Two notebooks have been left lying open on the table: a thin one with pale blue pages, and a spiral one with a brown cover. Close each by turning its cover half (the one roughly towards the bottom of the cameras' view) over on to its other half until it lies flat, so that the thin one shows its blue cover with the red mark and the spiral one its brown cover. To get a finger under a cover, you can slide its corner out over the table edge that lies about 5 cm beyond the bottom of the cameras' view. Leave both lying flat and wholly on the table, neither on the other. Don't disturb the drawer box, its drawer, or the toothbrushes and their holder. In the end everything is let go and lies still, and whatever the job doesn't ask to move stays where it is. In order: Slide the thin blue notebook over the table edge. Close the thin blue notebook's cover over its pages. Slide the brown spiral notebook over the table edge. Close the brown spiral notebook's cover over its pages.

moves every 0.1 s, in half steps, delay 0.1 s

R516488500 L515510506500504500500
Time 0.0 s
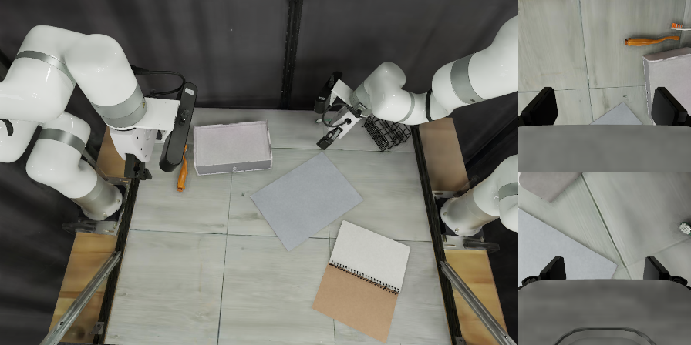C564 R552723387459591493455473415089e633596335 L441659333498600500510501599089e340607343

R532476502 L530518512500506500500
R560452508 L554536523499512502500
R583436508 L575548530498518501500
R601428510 L587558538497518503500
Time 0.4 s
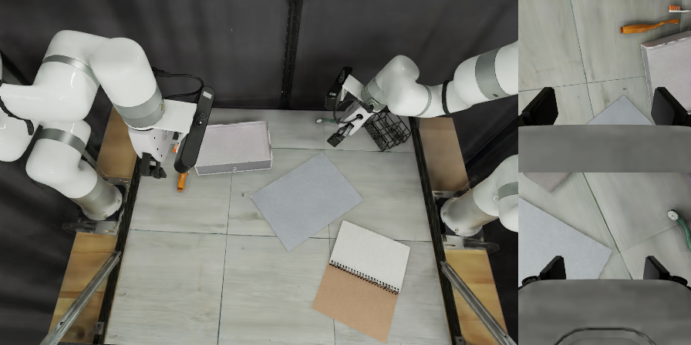C564 R564714387460591493456474414089e647595331 L453665337499600499521501598089e349603343

R610428509 L596562542499518502500
R617440511 L598566543499518504500
R621452512 L597564540499520504500
R613470510 L598564543499520502500
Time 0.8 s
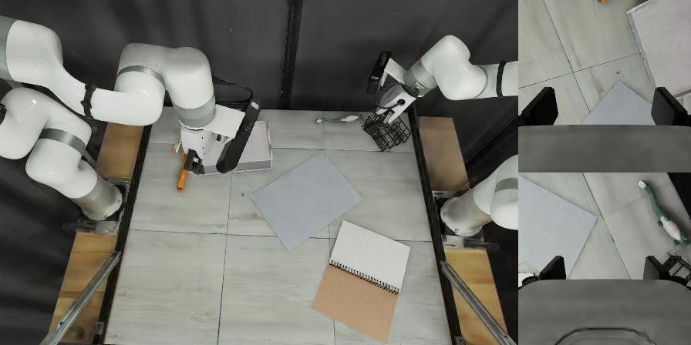C564 R589702388460591492456473414089e670596320 L474678346498600499537502593089e370596342

R603480511 L600564543498520501500
R573490507 L600564543498520501500
R545492508 L600562545499520502500
R522496502 L602562546501518502500
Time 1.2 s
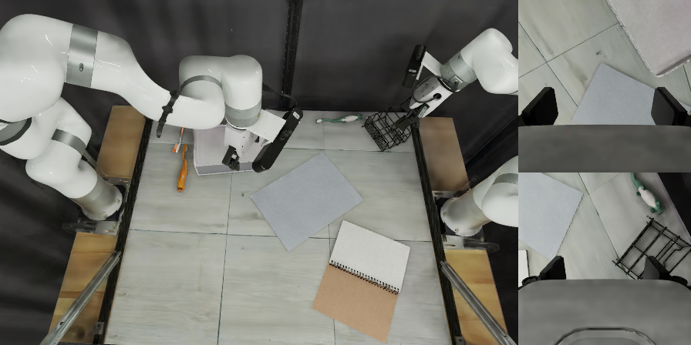C564 R605700390459591493455473415089e679601310 L496691354497600497553504584089e396597340

R506498502 L604562546499518502500
L604564544500520500500
L604562544500520500500
L601560539500522500500
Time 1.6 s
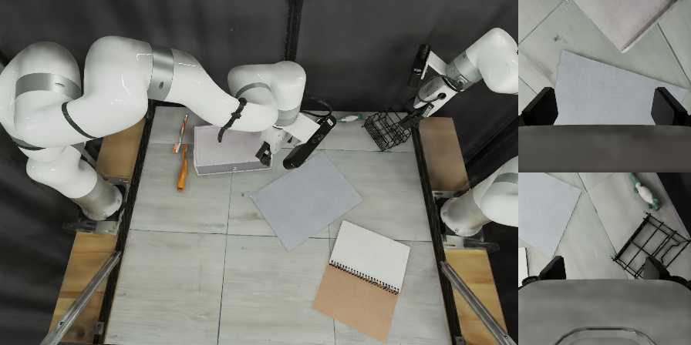C564 R606700390459591493455473415089e680601308 L517705363496600497566505575089e420607339

L601558539500520500500
L593554533500518500500
L587552531501518498500
L578554527498516499500
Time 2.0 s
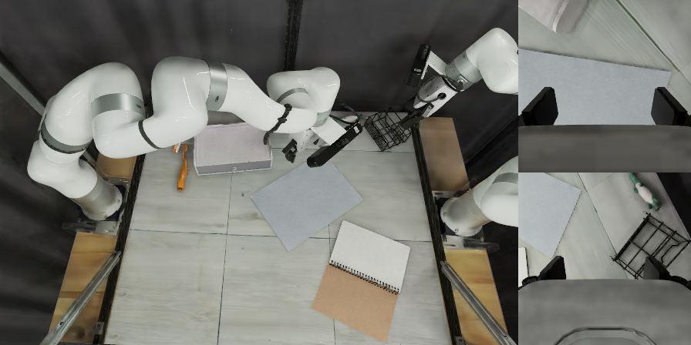C564 R606700390459591493455473415089e680601308 L536716370495600497577505564089e439623344

L570558525498516499500
L561574520501514498500
L554588514501510498500
L535586507
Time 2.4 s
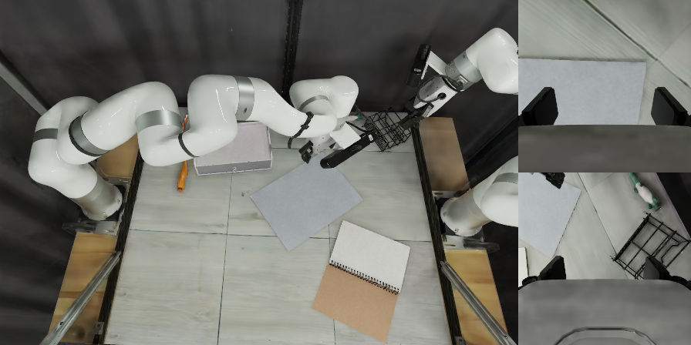C564 R606700390459591493455473415089e680601308 L548732375495600497583506556089e450642349

L523574506
L516544502
L508526502
L506508502
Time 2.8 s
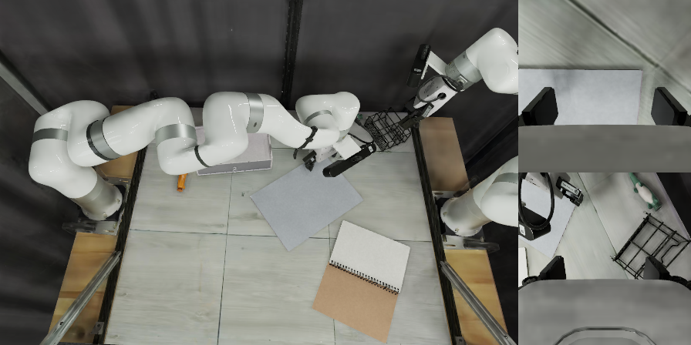C564 R606700390459591493455473415089e680601308 L551743375495600497583506555089e453654351

hold
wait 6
L500502500
L500506500
L500506500
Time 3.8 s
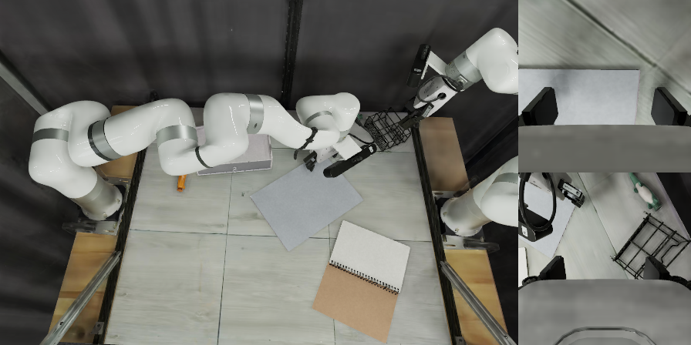C564 R606700390459591493455473415089e680601308 L552744375495600497583506555089e453655351

L500506500
L502504501
L500504500
hold
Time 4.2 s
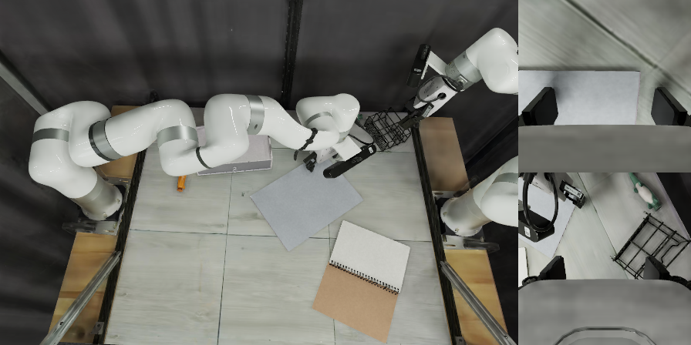C564 R606700390459591493455473415089e680601308 L552745376495600497583506555089e454656352

hold
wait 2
L500504500
L500506500
L500504500
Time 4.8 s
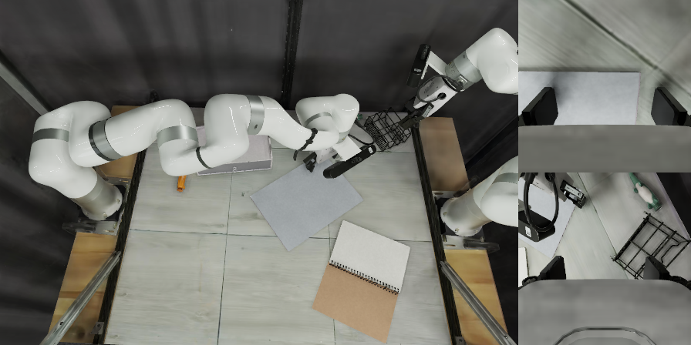C564 R606700390459591493455473415089e680601308 L552745376495600497583506555089e454656352

hold
hold
hold
L498504499
L498506499
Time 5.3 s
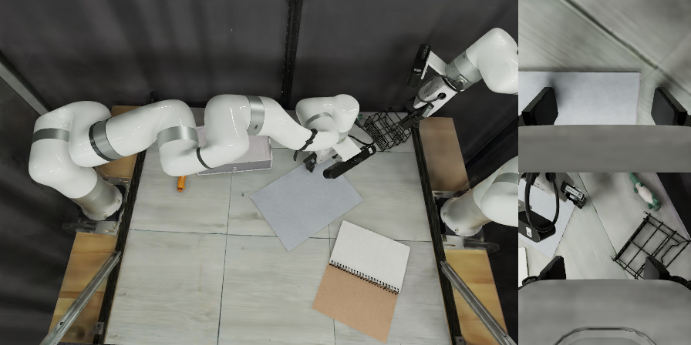C564 R606700390459591493455473415089e680601308 L552745376496600497583505555089e454656352

L498506499
L498506499
L498506499
L498504499
L498504499
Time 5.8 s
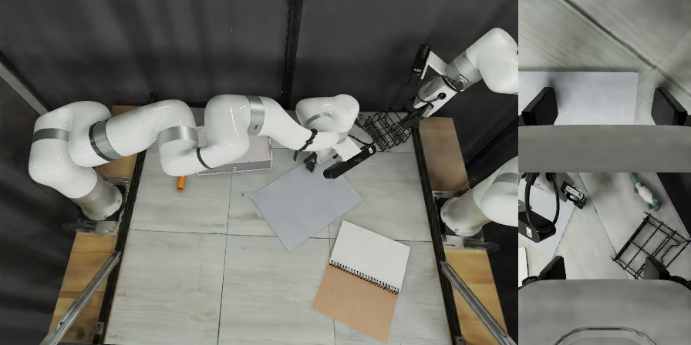C564 R606700390459591493455473415089e680601308 L552745376496600497583505555089e454656352

L496506499
L496506499
L496504499
L496504499
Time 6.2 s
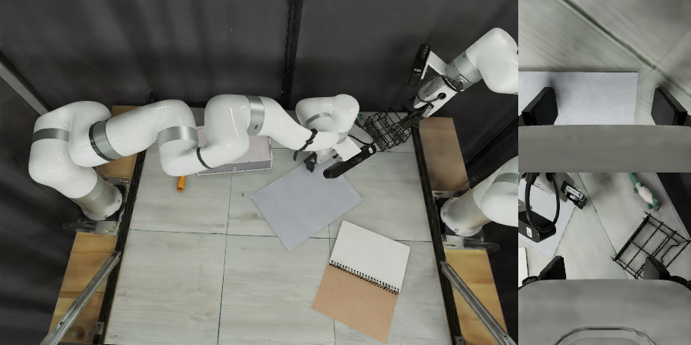C564 R606700390459591493455473415089e680601308 L552745376496600497583505555090e454656352

L498504499
L498504499
L498504499
L498504499
L498502499
L498500499
L491500495
L484500491
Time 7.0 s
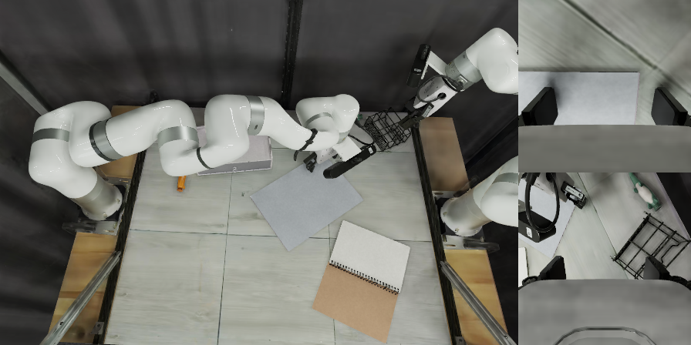C564 R606700390459591493455473415089e680601308 L551745375496600497583505555090e453654351

L478502488499498502500
L477502486499496502500
L475500485500494500500
L471500484500492500500
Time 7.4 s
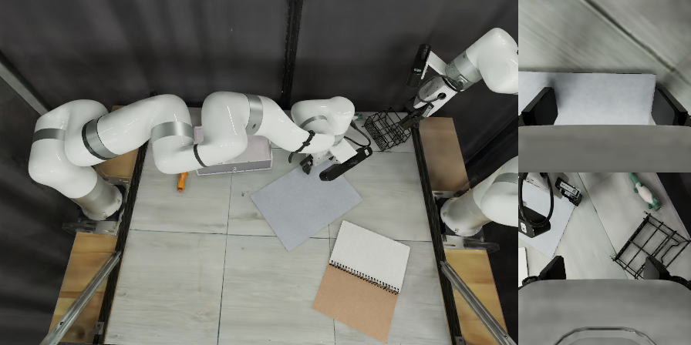C564 R606700390459591493455473415089e680601308 L547745373496600497581505558090e451646349

L469502483499492502500
L469502483499492502500
L470500482499490502500
L468500481499490502500
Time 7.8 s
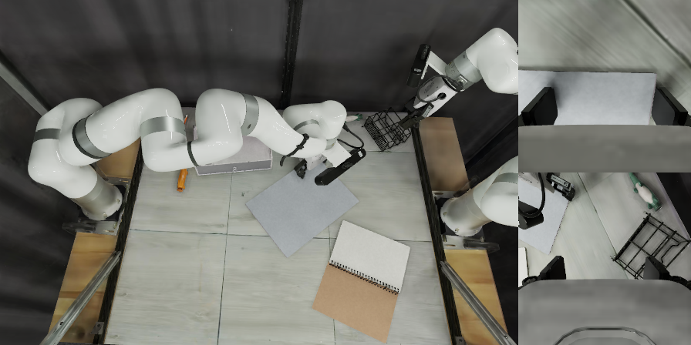C564 R606700390459591493455473415089e680601308 L541745369496600497577505564090e449638346

L470500480500492500500
L470500480500492500500
L470500480499492502500
L470500480499492502500
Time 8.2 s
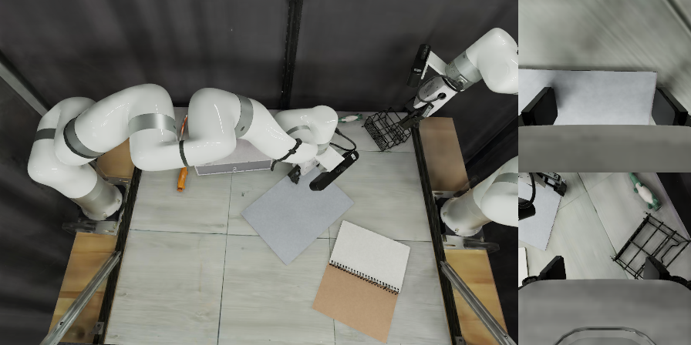C564 R606700390459591493455473415089e680601308 L536745365496600496573506568090e446633343

L472500480500490500500
L473500478500490500500
L473500478500492500500
L473500478498492499500
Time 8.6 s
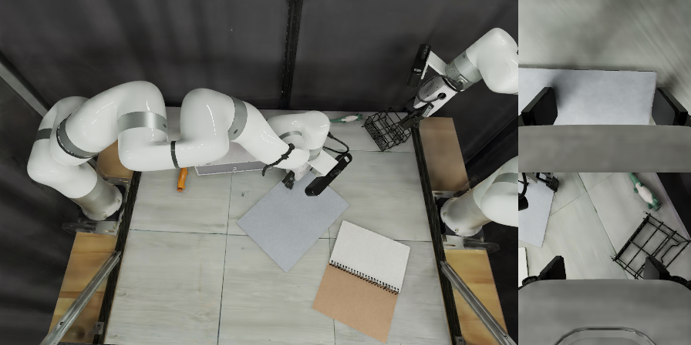C564 R606700390459591493455473415089e680601308 L531745361496600496568505573090e444628341

L473500476498492499500
L473500476499492502500
L474500474499492502500
L475500477500492500500
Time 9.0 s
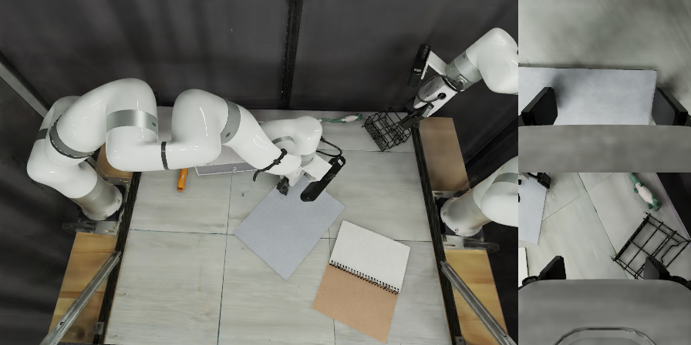C564 R606700390459591493455473415089e680601308 L526745356497600495563506578090e440623338

L475500477500492500500
L476500475500492500500
L478500475500492500500
L478500475500490500500
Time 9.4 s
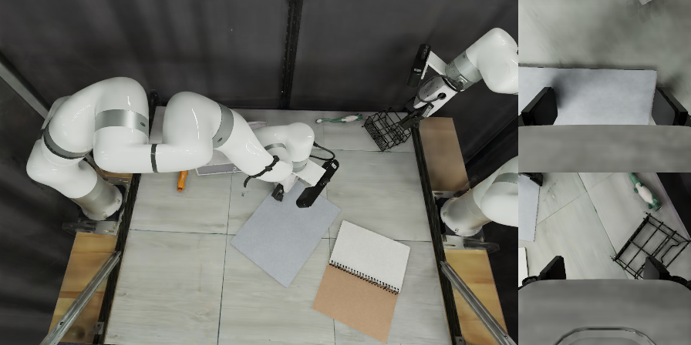C564 R606700390459591493455473415089e680601308 L521745351497600495557506582090e438620336

L478500475500490500500
L478500475499492502500
L483500479
L488500484500496500500
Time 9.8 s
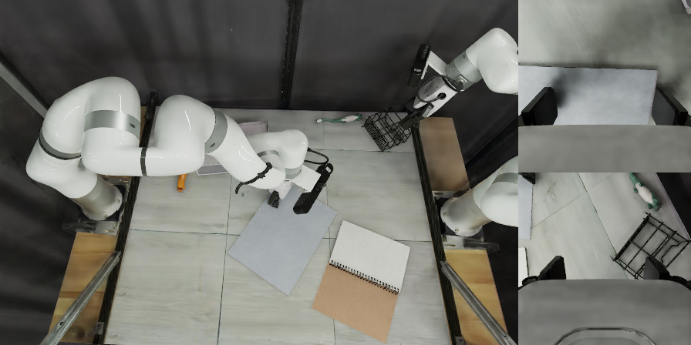C564 R606700390459591493455473415089e680601308 L518745346497600495553506585090e436618334

L492500492
L497500497
hold
hold
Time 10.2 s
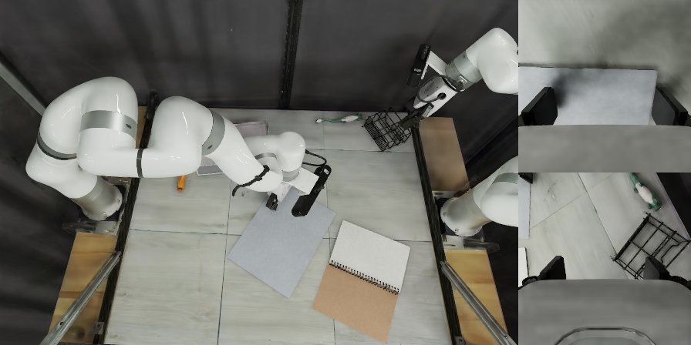C564 R606700390459591493455473415089e680601308 L517745345497600495552506585090e436619333

L515494500
L531486502
L557488488501504498500
L575494476
L556504476
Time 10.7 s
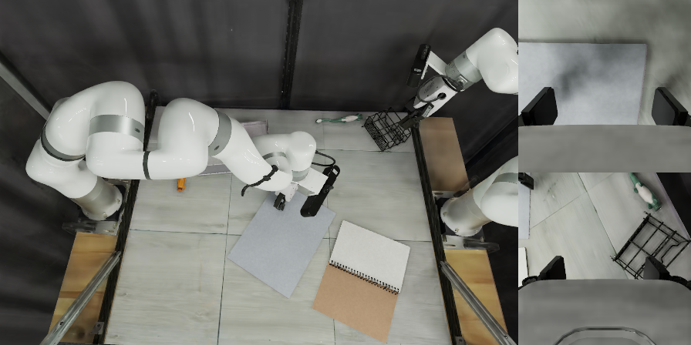C564 R606700390459591493455473415089e680601308 L527744342496600495553506585090e439622333

L534510482
L509508484
L495502480
L484500473
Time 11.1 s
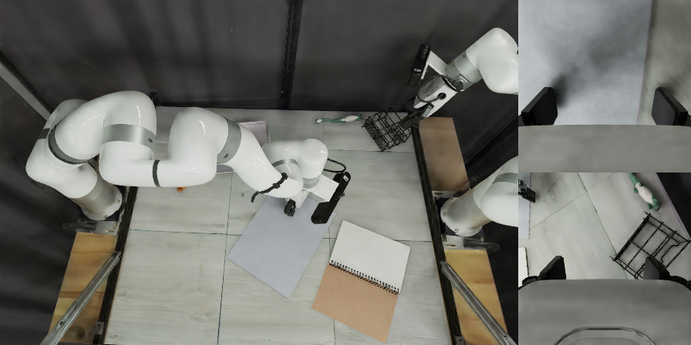C564 R606700390459591493455473415089e680601308 L530745339497600495553506585090e441625332

L481500470
L479500470500498500500
L479500470
L479500470
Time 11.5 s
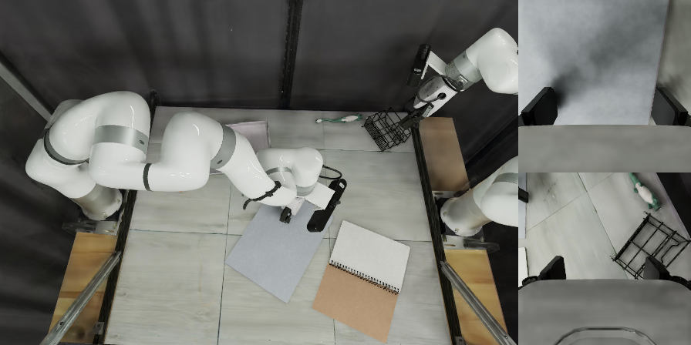C564 R606700390459591493455473415089e680601308 L525745333497600495552505585090e439622329

L479500470499498502500
L479500470500496500500
L481500470
L480500468499498502500
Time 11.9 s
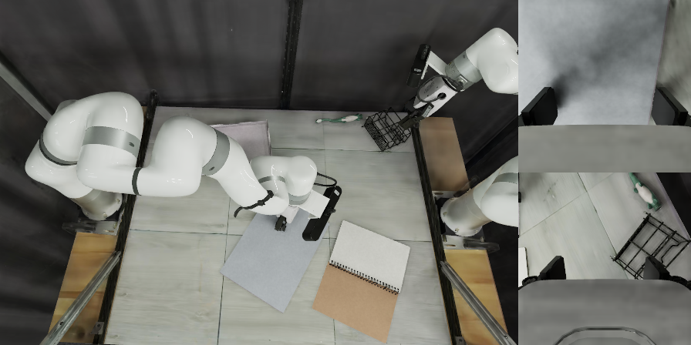C564 R606700390459591493455473415089e680601308 L521745327497600495550505586090e436620327

L480500468
L482500468500498500500
L481500470
L481500470498498499500
